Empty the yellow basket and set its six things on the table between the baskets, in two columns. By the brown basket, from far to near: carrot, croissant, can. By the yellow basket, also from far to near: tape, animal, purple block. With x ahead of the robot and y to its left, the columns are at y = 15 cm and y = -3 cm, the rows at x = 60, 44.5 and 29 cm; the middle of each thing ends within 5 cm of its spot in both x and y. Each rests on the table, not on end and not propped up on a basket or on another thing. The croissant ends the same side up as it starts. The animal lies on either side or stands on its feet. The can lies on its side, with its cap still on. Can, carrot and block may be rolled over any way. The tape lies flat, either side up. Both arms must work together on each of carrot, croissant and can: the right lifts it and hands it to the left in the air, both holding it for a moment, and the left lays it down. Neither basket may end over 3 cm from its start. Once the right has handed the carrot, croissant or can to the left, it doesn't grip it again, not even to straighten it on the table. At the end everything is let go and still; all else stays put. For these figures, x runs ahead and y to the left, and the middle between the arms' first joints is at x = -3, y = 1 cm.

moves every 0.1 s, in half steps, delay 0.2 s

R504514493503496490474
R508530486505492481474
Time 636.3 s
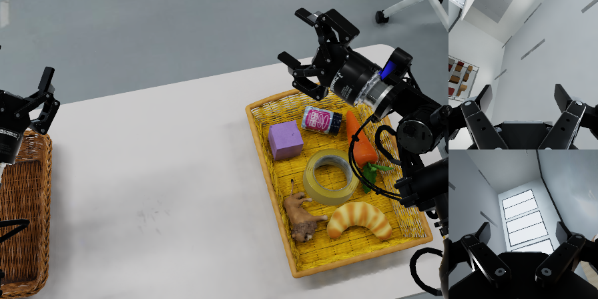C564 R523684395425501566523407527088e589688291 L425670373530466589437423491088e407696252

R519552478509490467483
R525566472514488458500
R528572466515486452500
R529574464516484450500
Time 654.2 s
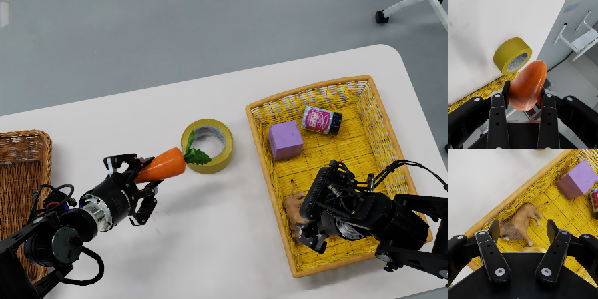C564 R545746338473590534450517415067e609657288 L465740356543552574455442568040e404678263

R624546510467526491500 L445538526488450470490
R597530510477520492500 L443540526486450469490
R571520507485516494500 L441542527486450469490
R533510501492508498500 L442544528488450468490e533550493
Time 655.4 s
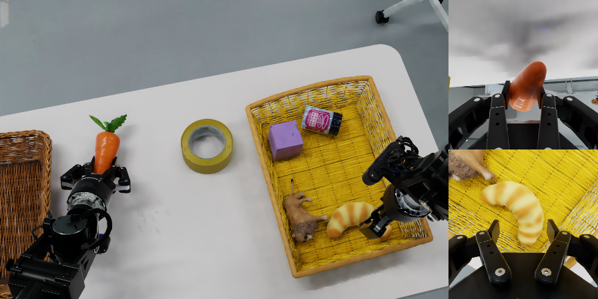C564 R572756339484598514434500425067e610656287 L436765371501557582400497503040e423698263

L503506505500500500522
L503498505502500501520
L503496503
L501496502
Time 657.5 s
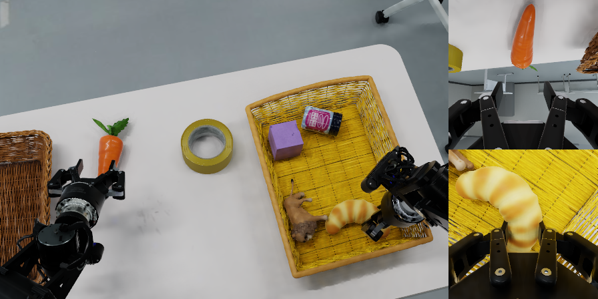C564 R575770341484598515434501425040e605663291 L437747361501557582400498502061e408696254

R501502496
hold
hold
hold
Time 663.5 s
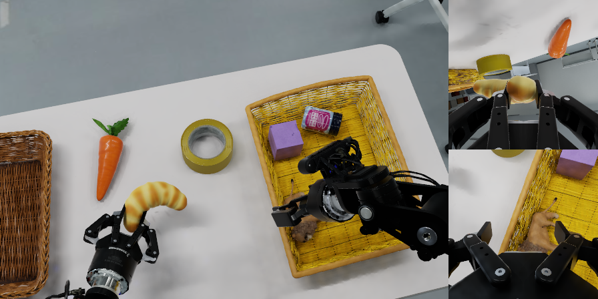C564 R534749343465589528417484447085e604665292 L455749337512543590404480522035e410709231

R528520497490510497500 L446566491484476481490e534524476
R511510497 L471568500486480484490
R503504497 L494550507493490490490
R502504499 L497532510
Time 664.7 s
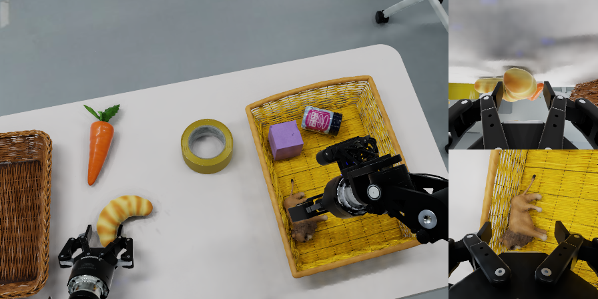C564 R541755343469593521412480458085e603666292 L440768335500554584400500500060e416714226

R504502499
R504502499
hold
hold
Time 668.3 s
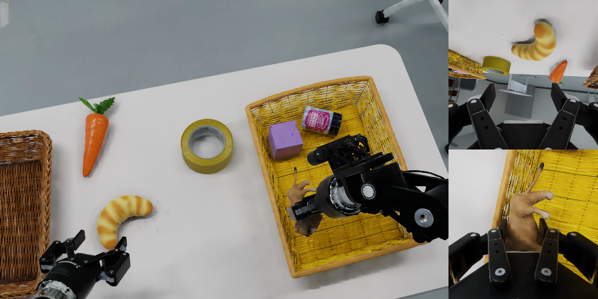C564 R536750342468593520414480453046e600666294 L447742324530557576405519523080e404705218

R352484517508478502490 L539446515493544471500
R355532505504476499490e380514552 L542450514493540473500
R363556501503476497490e371518539 L544452514495536474500e490456574
R389574502502478494490 L538462513498528479500e493458562
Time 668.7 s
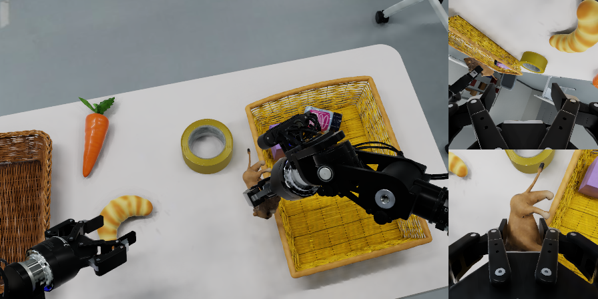C564 R512742346464591520421482441046e587666302 L456732325563552557423540550080e394693230

R403580498499480496490 L524470511499520487500
R439580495499486496490 L513482506500510492500
R460574493499488496490 L508494502
R482556499499494498490 L504502499e492476508
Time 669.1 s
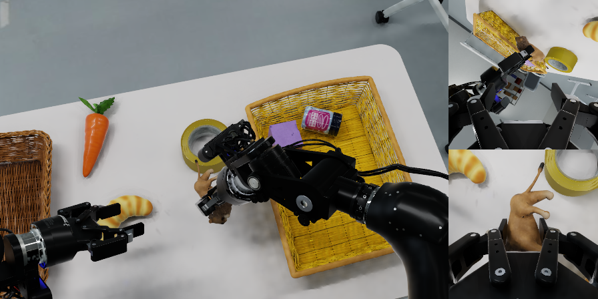C564 R491759347464592515431485429046e563672306 L462725327579543543439551561080e393686240

R488542499 L504500499e489470509
R494522500500500500522
R495510496500500500522
R494502498500500500520
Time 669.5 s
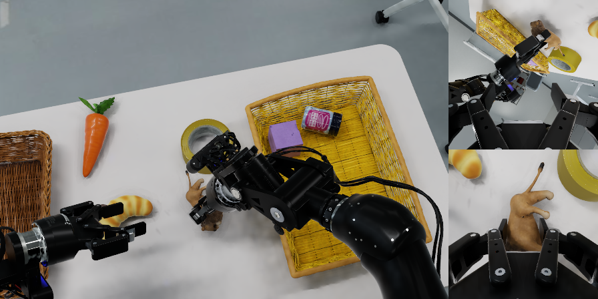C564 R489767347465593514433486427047e554677304 L463725327580542543440552561080e392684242

R496502499500500500505 Le497490503
R496500499 Le497490503
R497500497
R497500497
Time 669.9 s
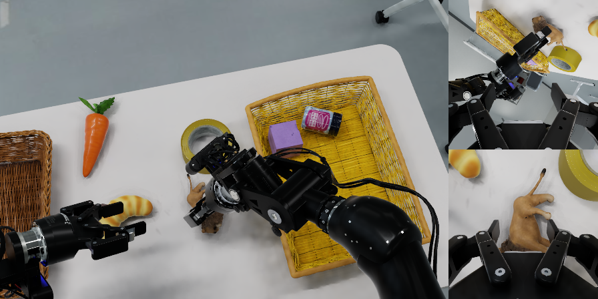C564 R488768347465593514432486428067e553677303 L463725327580542543440551561080e392683242

R495500496
R495500496
R497500497
R496500499
R496498499
R501476496
R504452495
R516422511508508502500
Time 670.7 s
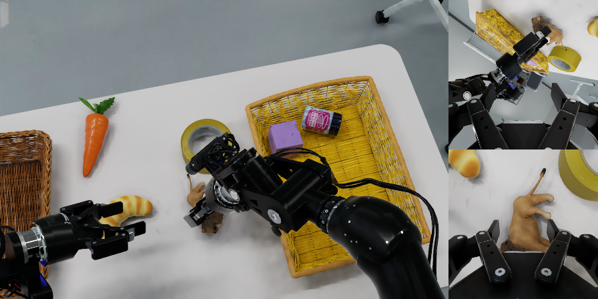C564 R489768346466593514432486428067e555677304 L463725327580542543440551561080e392682243

R530408525514518502500
R552412546514524502500
R566420562513528504500
R584446579515532504511
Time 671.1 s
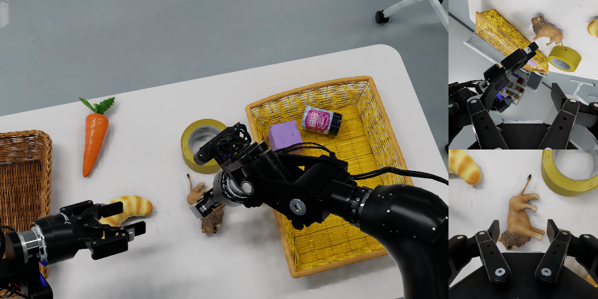C564 R494754349468592521426490433067e565671306 L463725327580542543440551561080e392682243

R590468581513530504511e548470499
R594500578510532503507e535484495
R598514581510532501500
R589526568508530502500
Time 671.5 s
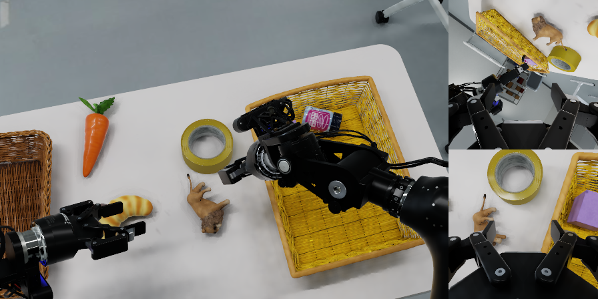C564 R511746364472589536414493450077e576666306 L463725327580542543440551561080e392682243

R579532557505528504500
R560524544503522503500
R547512534502518501500
R517502515501508502500
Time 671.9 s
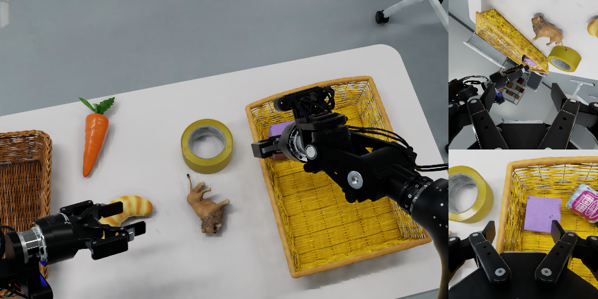C564 R528750377479586546406494468077e579668305 L463725327580542543440551561080e392682243

R499500504
R496500499
R498498501
R496498501
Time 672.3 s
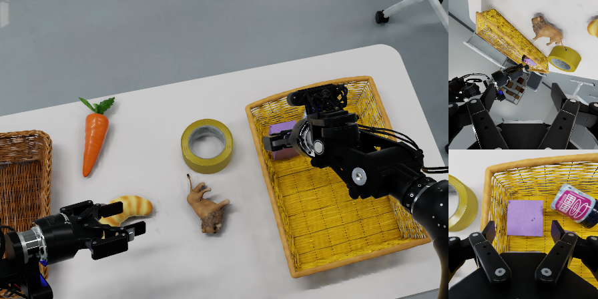C564 R533752380481586547404493473077e579669304 L463725327580542543440551561080e392682243

R496498501
R496498501
R496498501
R493520509
R489544516
R490556514
R490552512
R493540510
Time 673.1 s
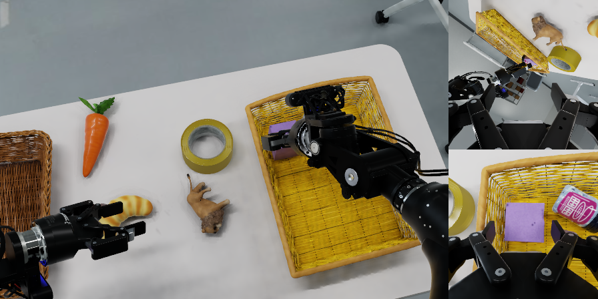C564 R532757383480586548404493473077e575672304 L463725327580542543440551561080e392682243

R494530507
R495516503498500499460
R496506499498500499460
R496500499501500498460
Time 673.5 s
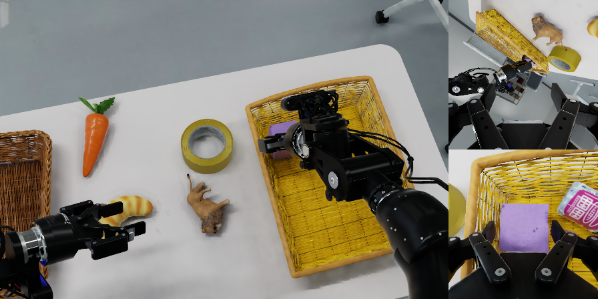C564 R531764385480586547404493473066e567677304 L463725327580542543440551561080e392682243

R496500499500500500460
R496500501500498500460
R498498501500500500460
hold
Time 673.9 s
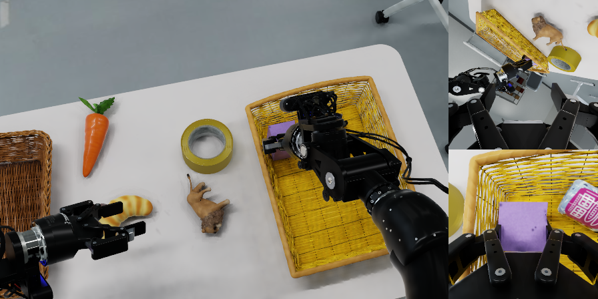C564 R531764385481586547404493473054e566678304 L463725327580542543440551561080e392682243

R494498498
R494498500
R496498501
R496498501
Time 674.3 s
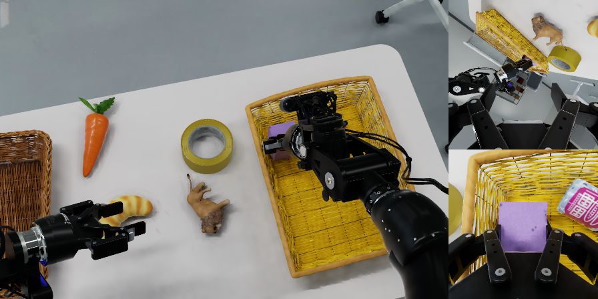C564 R531765385482586547404494473054e566677304 L463725327580542543440551561080e392682243

R496498501
R496498501
R496498501
R497470497
R497442495
R498404491501492502490
R497382482501484502490
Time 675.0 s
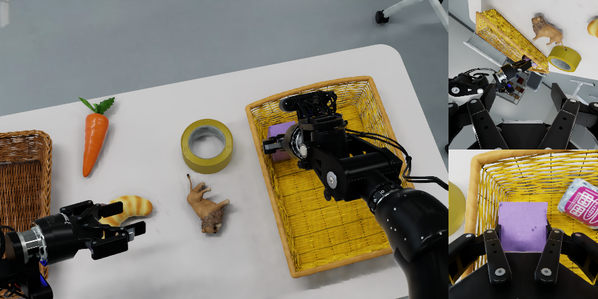C564 R531762384482586547404494474054e569675304 L463725327580542543440551561080e392682243

R481388449501472502490
R463406417501464502490
R449444386499460502490
R444466381499460502490
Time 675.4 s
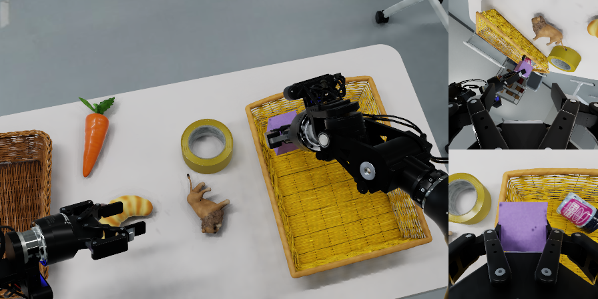C564 R528742376474586543409493460054e583664304 L463725327580542543440551561080e392682243

R439492375500460500490
R441506378502462499490
R439524375502462499490
R439536375502464499490
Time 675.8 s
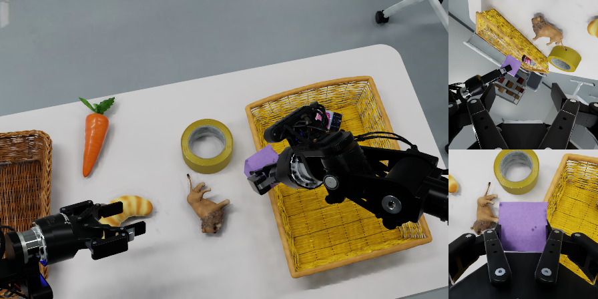C564 R515737349462586534425493434054e591659301 L463725327580542543440551561080e392682243

R437550377502464499490
R434560378501464498490
R444568395501468496490
R448572411503472497490
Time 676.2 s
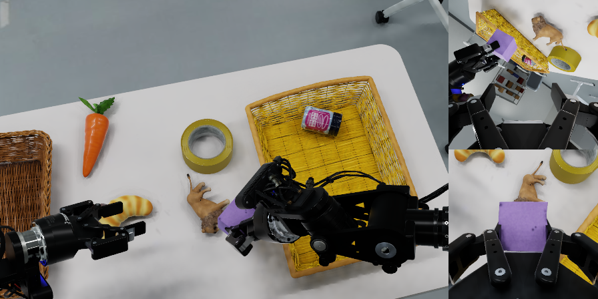C564 R503746326456586526444497417054e588665302 L463725327580542543440551561080e392682243

R463570440503478497490
R473568461502482499490
R487554486501492498490
R494542492
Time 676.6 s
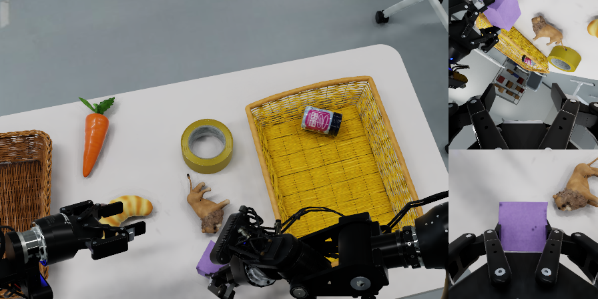C564 R495757314453586522458500409054e581672303 L463725327580542543440551561080e392682243

R496522501500500500522
R499512498500500500522
R499504498500500500519
R499502498500500500505
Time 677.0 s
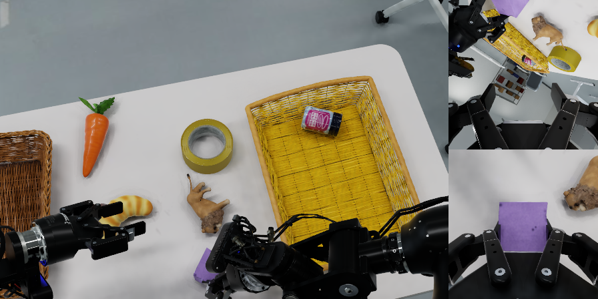C564 R494765313454586521459500409070e578676302 L463725327580542543440551561080e392682243

hold
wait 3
R507474498
R512450495
R531428523505514505500
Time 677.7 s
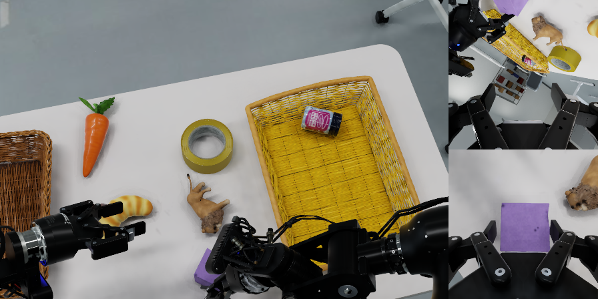C564 R494764312454586520459500409075e579676302 L463725327580542543440551561080e392682243

R549420547507528510500
R570436578511538511500
R577452596513542512500
R585470605511544511512
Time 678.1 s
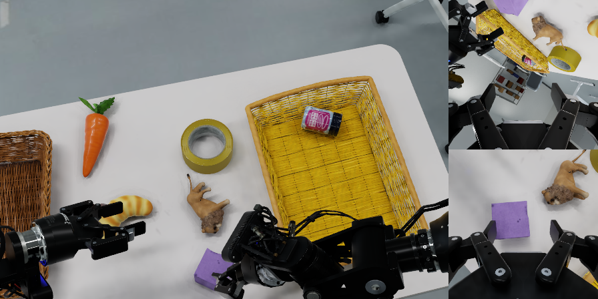C564 R502752318453583529448501415075e587670301 L463725327580542543440551561080e392682243

R583478606509546511512
R583486610510548509509
R583490612512548508500
R581498612512548508500
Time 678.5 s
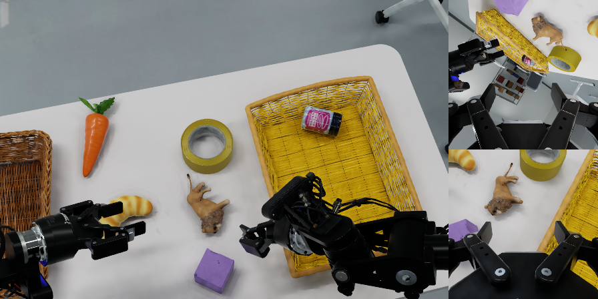C564 R519745342461576552421502438086e598668296 L463725327580542543440551561080e392682243

R579504611510548507500
R577510611510548507500
R573512610510550507500
R573518610510552507500e453526520
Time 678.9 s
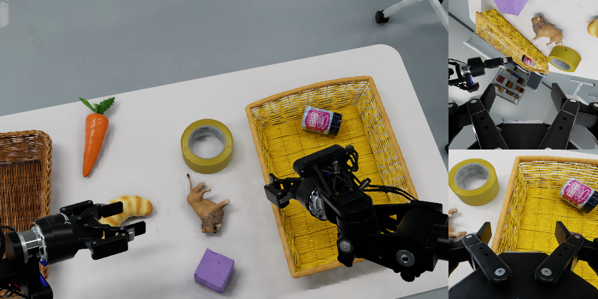C564 R534745362476570567406502465086e598670295 L463725327580542543440551561080e392682243

R569520611511550505500e439528525
R562514605512546503500
R555512594509544505500
R540504571507534504500
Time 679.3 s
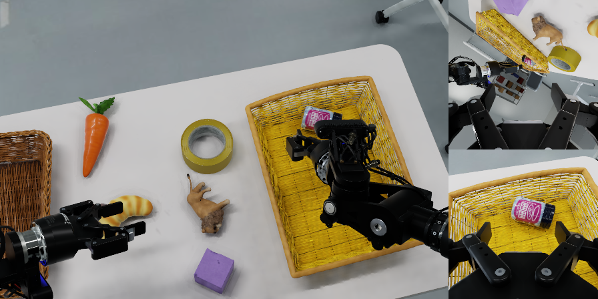C564 R550749384500564577400499501086e589675299 L463725327580542543440551561080e392682243

R529496554505524504500
R510496530503512503500
R501496513
R495496503
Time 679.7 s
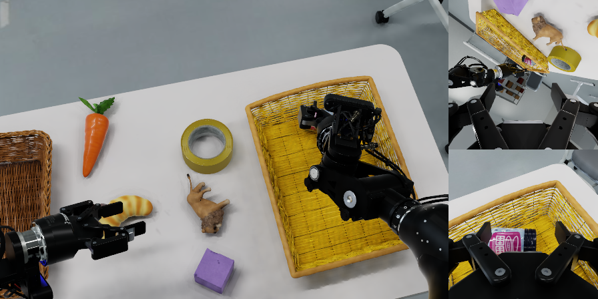C564 R558751397516561578403497522086e577680301 L463725327580542543440551561080e392682243

R498496501
R498496501
R499496502
R499496502
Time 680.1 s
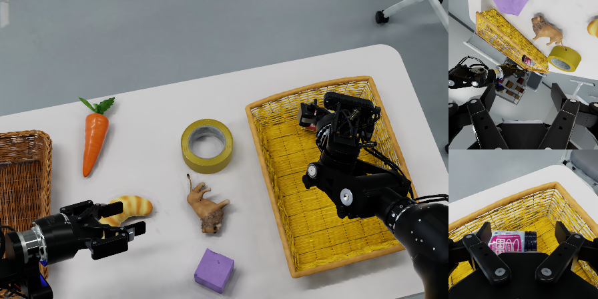C564 R558751398516560578403497523086e576681301 L463725327580542543440551561080e392682243

R499496502
R499496502
hold
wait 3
R472516494
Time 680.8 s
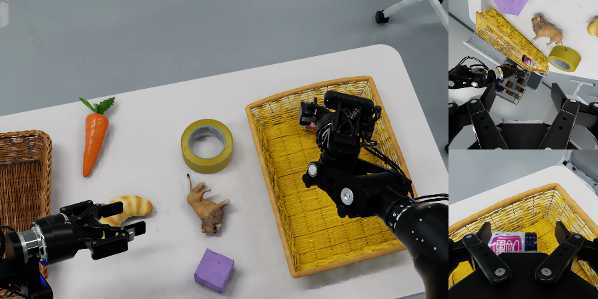C564 R558750398516560578403496523086e575681301 L463725327580542543440551561080e392682243

R445530489
R449552488
R479568492
R504560495
R500546494
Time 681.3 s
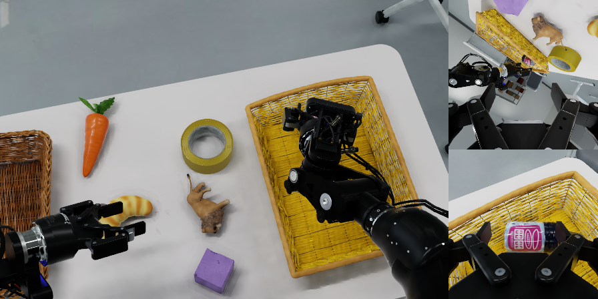C564 R550757397515560579403495523086e567684301 L463725327580542543440551561080e392682243

R498538485496500499460
R496536478492500500460
R500500500500500500500
R500500500500500500519
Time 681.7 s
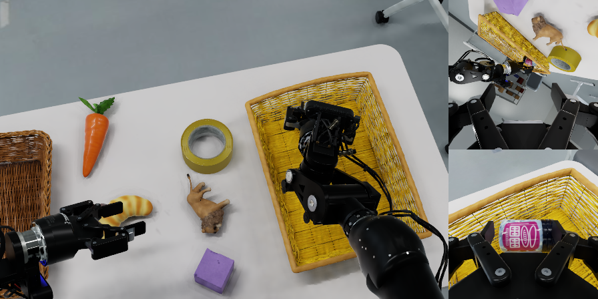C564 R552758401518556581403496524070e559688299 L463725327580542543440551561080e392682243

R497502497498500501527
R501502496498500499519
hold
hold
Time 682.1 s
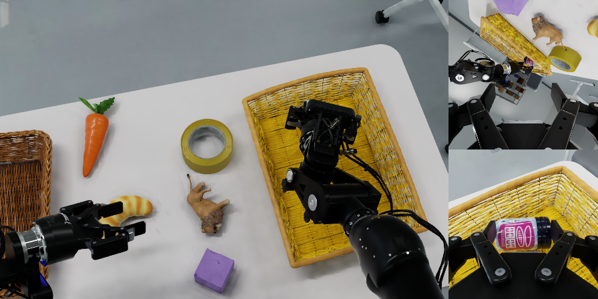C564 R552758400518556581403496524077e559687299 L463725327580542543440551561080e392682243

hold
hold
R502488480500500500509
R502474457500500500509
R508478425487484503506
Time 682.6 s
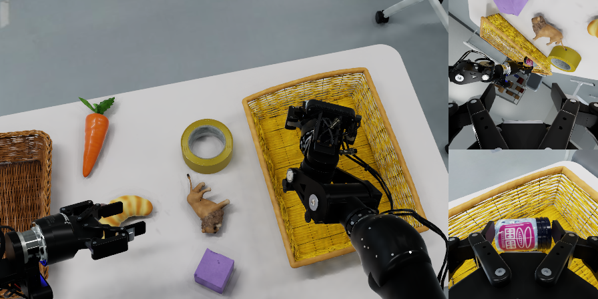C564 R552757399519556581403497525081e566686299 L463725327580542543440551561080e392682243

R512488404474468503500
R530502386466462503500
R532516378462462504500
R532526376458464501500e585432470
